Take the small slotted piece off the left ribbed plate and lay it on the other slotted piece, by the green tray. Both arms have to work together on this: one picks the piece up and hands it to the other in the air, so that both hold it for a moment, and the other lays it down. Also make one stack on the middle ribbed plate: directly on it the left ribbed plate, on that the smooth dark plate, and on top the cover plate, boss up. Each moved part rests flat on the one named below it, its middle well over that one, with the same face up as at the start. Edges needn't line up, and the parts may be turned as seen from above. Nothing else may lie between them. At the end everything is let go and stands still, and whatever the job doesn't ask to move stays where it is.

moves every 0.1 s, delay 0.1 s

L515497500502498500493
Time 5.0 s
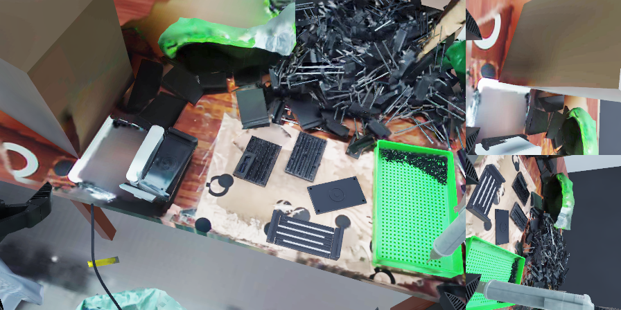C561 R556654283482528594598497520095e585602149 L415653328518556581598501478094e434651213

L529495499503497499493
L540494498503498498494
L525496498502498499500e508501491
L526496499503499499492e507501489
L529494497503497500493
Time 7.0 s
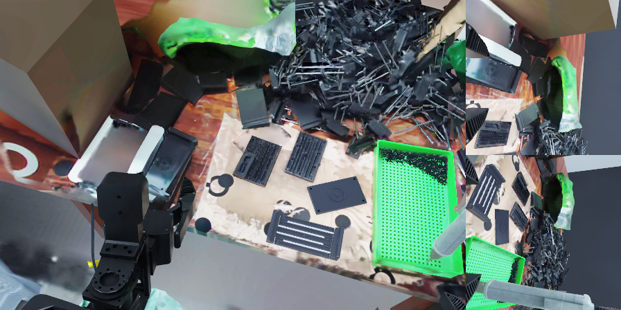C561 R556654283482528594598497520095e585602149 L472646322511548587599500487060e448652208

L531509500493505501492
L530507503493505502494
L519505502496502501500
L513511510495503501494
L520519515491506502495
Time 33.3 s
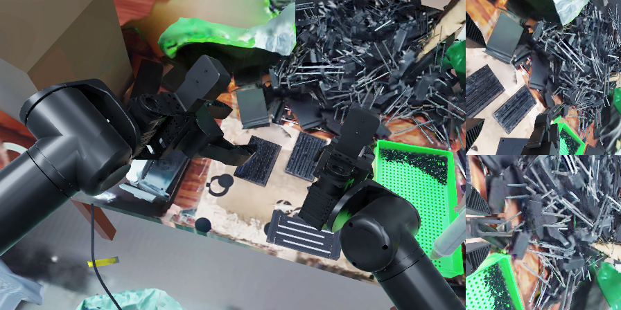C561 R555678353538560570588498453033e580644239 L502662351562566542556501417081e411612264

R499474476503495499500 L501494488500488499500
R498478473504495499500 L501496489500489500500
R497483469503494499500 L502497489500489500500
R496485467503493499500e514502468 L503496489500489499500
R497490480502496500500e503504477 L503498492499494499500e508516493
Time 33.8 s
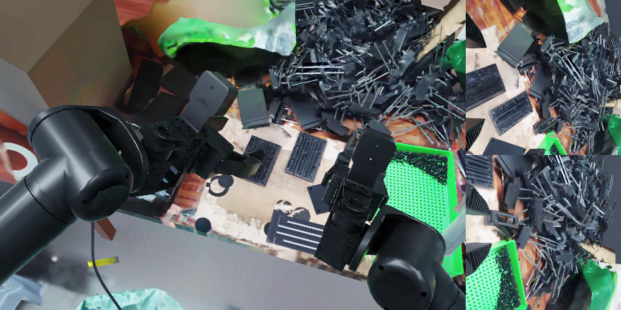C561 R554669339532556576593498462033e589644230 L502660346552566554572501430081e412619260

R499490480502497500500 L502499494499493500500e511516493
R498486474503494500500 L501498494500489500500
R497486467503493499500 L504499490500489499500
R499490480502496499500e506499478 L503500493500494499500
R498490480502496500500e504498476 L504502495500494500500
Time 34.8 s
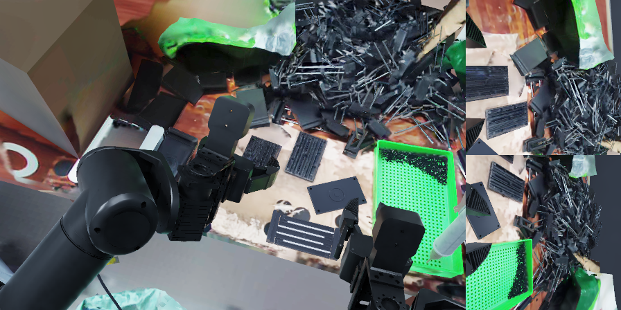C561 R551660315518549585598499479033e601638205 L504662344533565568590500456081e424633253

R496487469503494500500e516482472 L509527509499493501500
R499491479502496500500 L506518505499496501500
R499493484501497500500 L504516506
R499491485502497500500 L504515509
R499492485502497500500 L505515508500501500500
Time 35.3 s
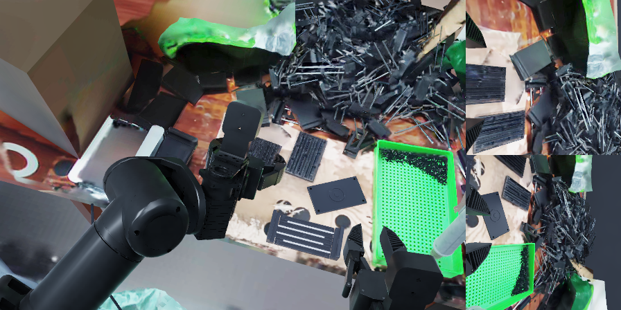C561 R549656302511546588599499488033e608630196 L507673349528566569593500462081e429635253

R499494487501497500500 L504511507
R498495490 L503510506e498494506
R499494493502499500500 L503508505e497494507
R499495494502499500500 L500506504
R499497494 L500505503
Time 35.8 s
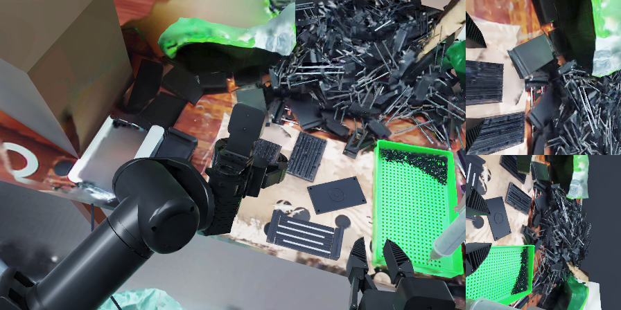C561 R548654297508545589600499491033e612625193 L509677351529566569592500462081e430634255

R499496495501498500500e509492503 L501505504
R499495495e510491504 L502505504
R500496495 L502505503
R500497498 L501503502
R500498500 L501500500e496496504
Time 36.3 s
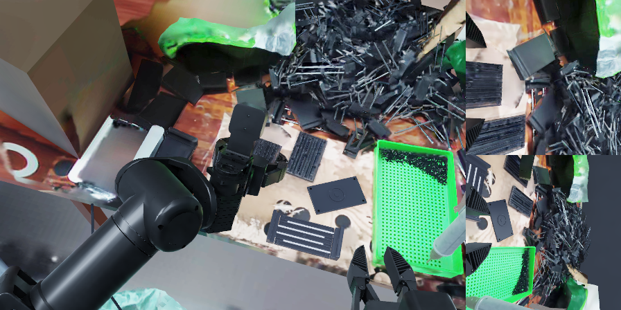C561 R548654295507545589600499493033e615622193 L509679353529566569592500462081e430633256

R500497501 Le496496504
R500497501
R500497501
R500497501
R500498501
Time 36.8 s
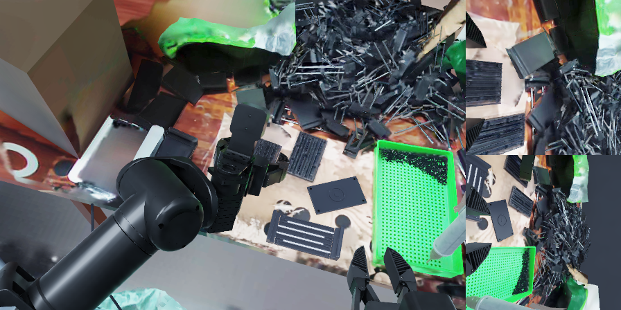C561 R548653295507544589600499493033e615622193 L509679353529566569592500462081e430632256

hold
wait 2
L500513500500501500500
L500525499
L499522497
L500514497
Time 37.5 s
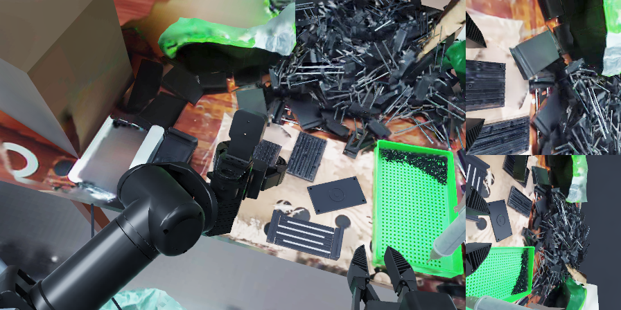C561 R548653295507544589600499493033e615622193 L509685352529566569592500461081e430633256

L501508500
L501506499500501500474
L502503499500501500474
L501501500500500500479
L500503498499500500489
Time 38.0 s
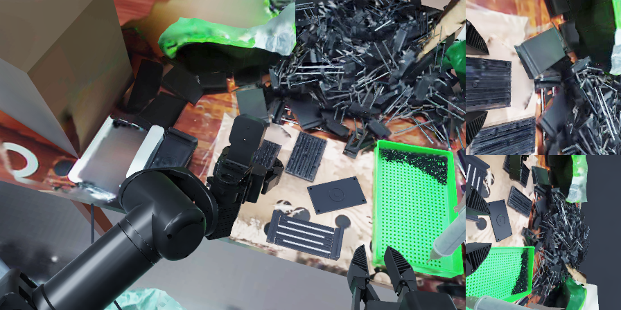C561 R548653295507544589600499493033e615622193 L509686353530565569592500460067e430633255

L499503499499500500489
L500503499499500500489
L500498499
L499493498
L500480499
L501468501
L502474504
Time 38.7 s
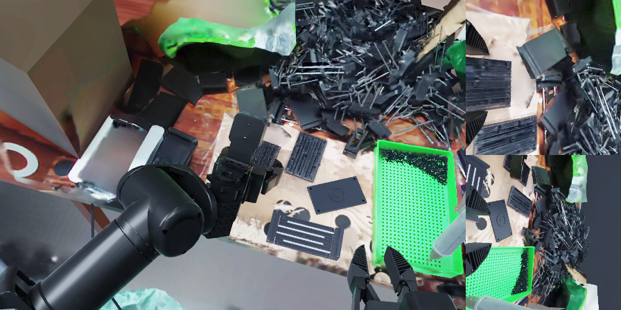C561 R548653295507544589600499493033e615622193 L509681352529567568592500460067e430633256

L501489503
L500497501
L500497501
L500497500
L500498500
L500499501
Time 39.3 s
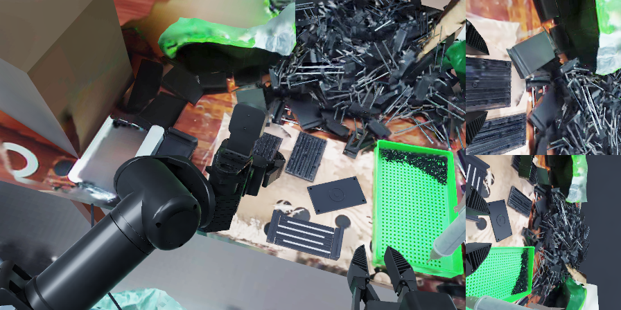C561 R548653295507544589600499493033e615622193 L509678352530566569592500460067e429631258

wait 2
L511500501500508500490
L523500501500515500490
L524501503501517501490
L525502502501517501490
L525501502500517501490
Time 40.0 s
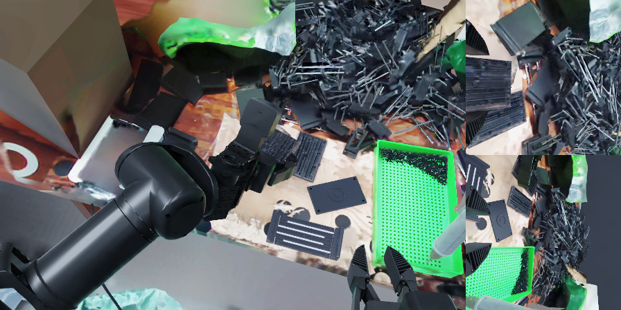C561 R548653295507544589600499493033e615622193 L521679352548566558577499437067e431625263

L526501502500518501490
L525501504501517501490
L523503503501516501490
L513503502501510501490
L509505502501507501490
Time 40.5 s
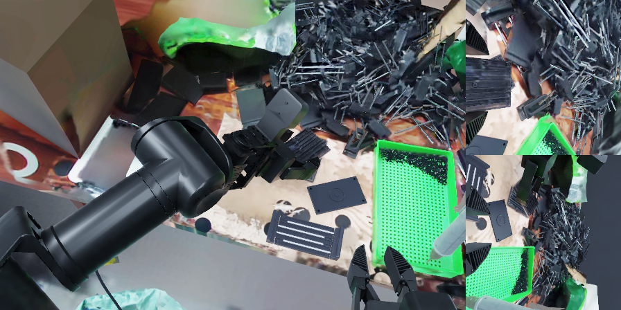C561 R548653295507544589600499493033e615622193 L531679353561566545559500419067e436619269

L512507501500508501490
L512507501500508501490
L509505502500507500490
L505504501500504500490
L502505501
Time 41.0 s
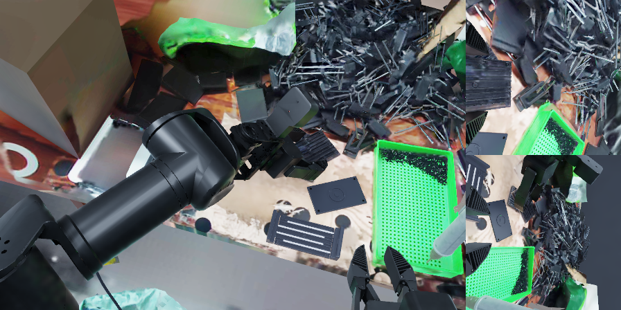C561 R548653295507544589600499493033e615622193 L536682353566566537549500413067e441617271

L501506500
L501507499
L501507499
L501506499e502497502
L501506499e502497502
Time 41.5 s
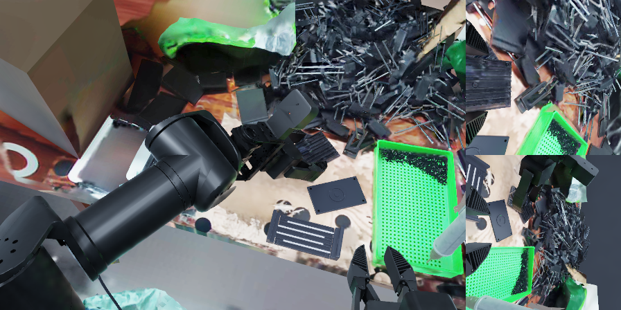C561 R548653295507544589600499493033e615622193 L537685353566566536549499413067e442617272

L499504501
L499503500
L499502499
L499502499
L499502499
L499502499
L499502499
L499502499
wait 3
L500502500500500501514
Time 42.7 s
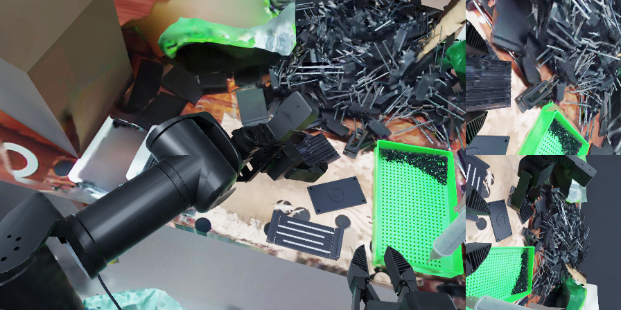C561 R548653295507544589600499493033e615622193 L537685353566566537549500413067e442616272

L500501500500500501514
L499501500500500500511
L499499501500500500505
L501498501
L502497501
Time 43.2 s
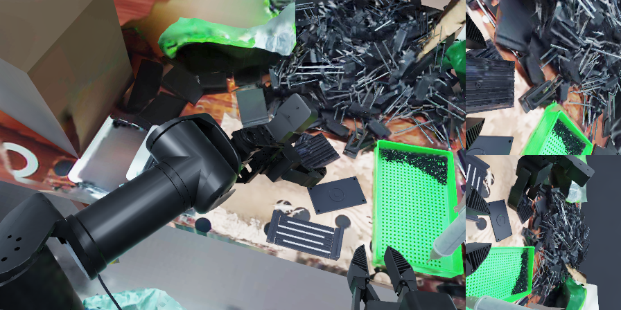C561 R548653295507544589600499493033e615622193 L536686353565567536549500413080e442616272

L502497501
hold
L500492500
L498485499
L489481509501492498500
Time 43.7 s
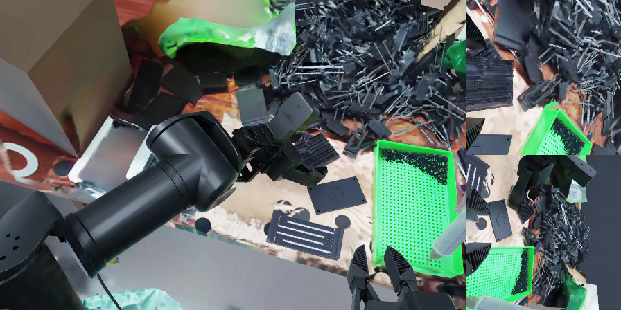C561 R548653295507544589600499493033e615622193 L536683353565567536548500412080e441616272

L482482519502485497500
L480490520502483497500
L480495519502483496500
L479499519502482496500
L478500520502482497500
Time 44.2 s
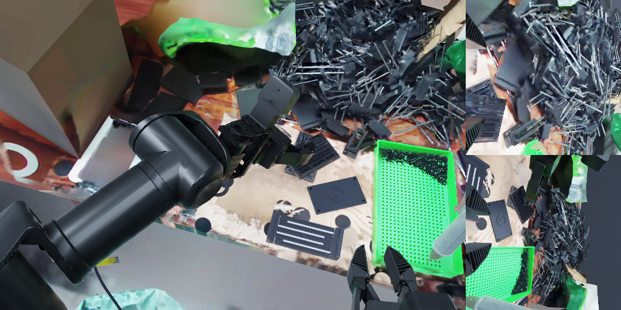C561 R548653295507544589600499493033e615622193 L524678366552561560575501434080e437620269

L480499520502482497500
L480499521503482497500
L482501518502484497500
L484502514501486498500
L487501512501489499500
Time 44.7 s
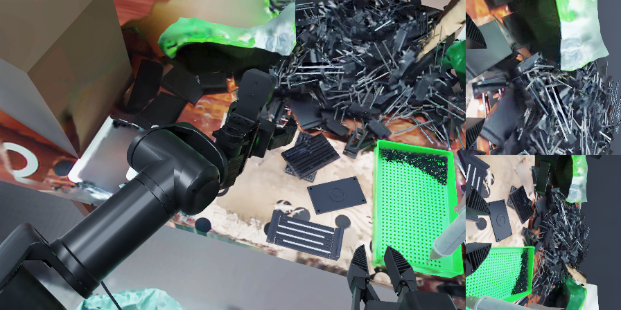C561 R548653295507544589600499493033e615622193 L515678375535557575590501457080e439623267

L494501507501494499500
L494501506501495499500
L493500506501494499500
L493500506501494499500e502496503
L495501505501495500500e501495504
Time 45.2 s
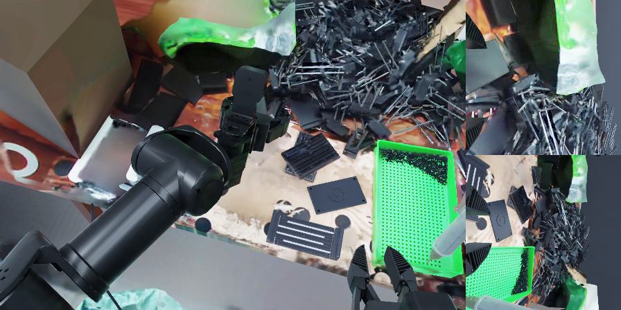C561 R548653295507544589600499493033e615622193 L512678378528555579595499468080e442624266

L493501506501496501500
L494500505500496500500
L496499504500496500500
L496499505501496499500
L498499503
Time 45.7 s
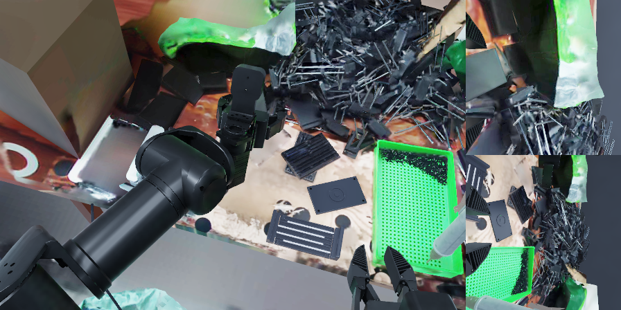C561 R548653295507544589600499493033e615622193 L509678381522554582597500474080e443623267

L498501501
Le498497503
hold
L498500501
hold
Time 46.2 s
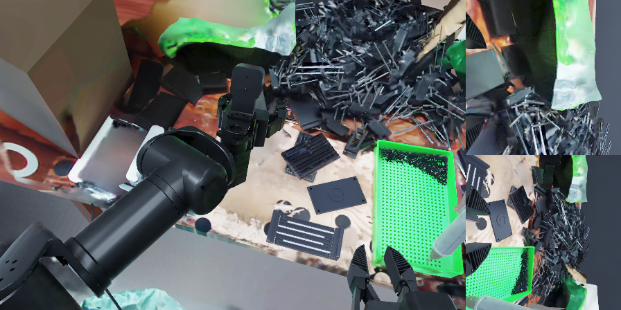C561 R548653295507544589600499493033e615622193 L509677381522553582597500475080e443623267

hold
hold
hold
hold
hold
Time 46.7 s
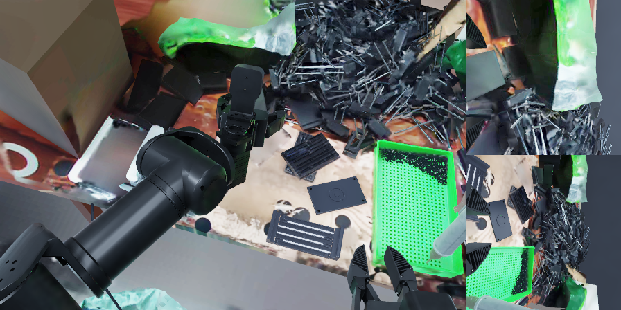C561 R548653295507544589600499493033e615622193 L509678381521554582597500475080e444623267

hold
L500512500500496500500
L500524499500492500500
L503521496499495500500
L502513497
L500508500
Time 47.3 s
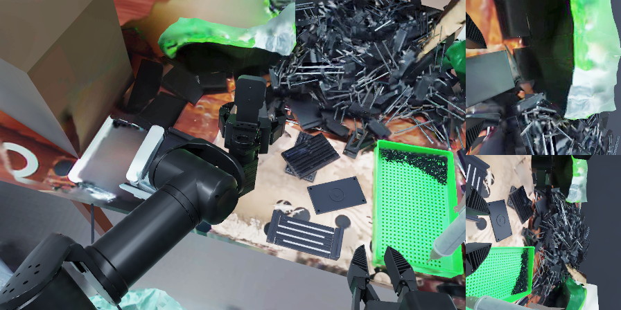C561 R548653295507544589600499493033e615622193 L508685381515553583598500483080e448624266

L502506499500501500475
L502504498500501500475
L503501499500500500480
L502502498499500500492
L501503498
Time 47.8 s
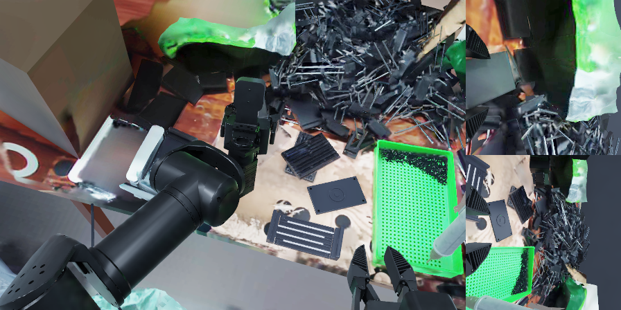C561 R548653295507544589600499493033e615622193 L508685382515553584598500482058e449625266

L501502498
L501502498
L501502498500500500490
L501502499
L501502499
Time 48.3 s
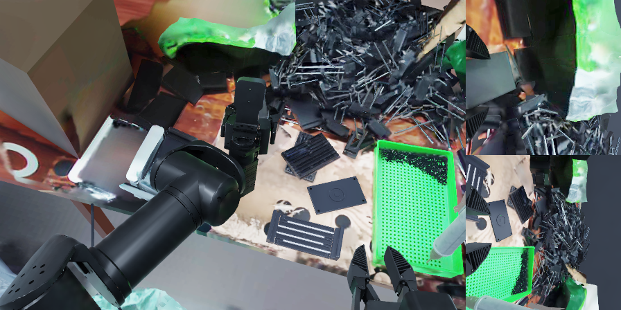C561 R548653295507544589600499493033e615622193 L508685381515553584598500482058e449624266

L500502499
L500502499
L500502498
L500501497
L500496497e493496503
L500491499e491494505
L500479501
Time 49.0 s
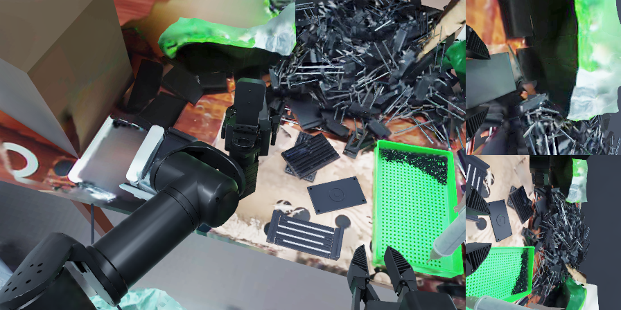C561 R548653295507544589600499493033e615622193 L508685380515554583598500482057e447624267

L501467503
L502473504
L501485504
L500495502
L500495503
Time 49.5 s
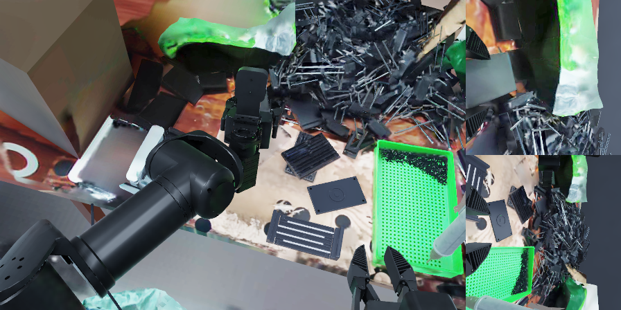C561 R548653295507544589600499493033e615622193 L508678380515554583598500482057e444622268

L500495502
L500495502
L500496502
L500497502
L500498501
hold
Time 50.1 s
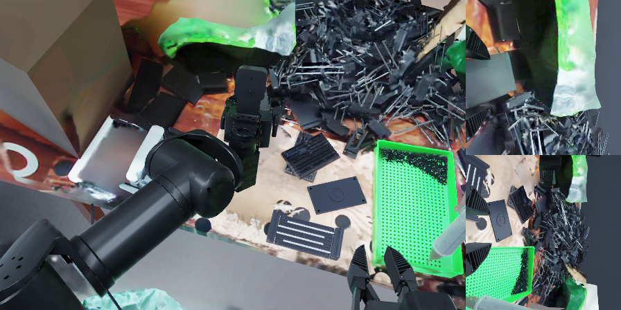C561 R548653295507544589600499493033e615622193 L508677380515553583598500482057e442622268

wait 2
L509500491500508500490
L517500481500516500490
L519501476500518501490
L520500475500518501490
L521500475500519501490
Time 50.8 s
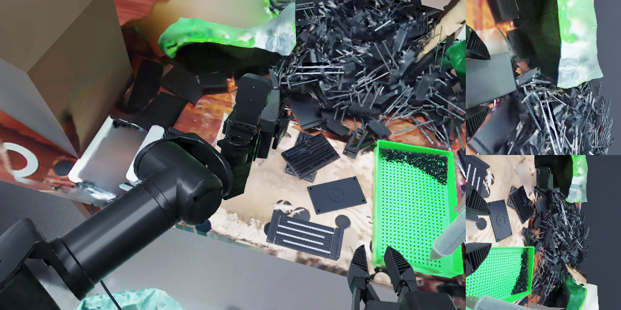C561 R548653295507544589600499493033e615622193 L517677371538553576590499456056e435622267

L520501476500518501490
L520501476500518501490
L520501475500518501490
L518502476500518501490
L517503477500517501490
